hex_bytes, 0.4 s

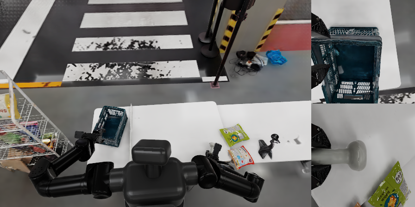R 437 1467 502, 24 80 55, 92 0 -40, 29. L -409 1289 582, 6 88 47, 16 -47 87, 50. Camera 1524, -1 83 56, 100 1 0

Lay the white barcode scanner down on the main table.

A619645E979D819874FFF800800800800800800760
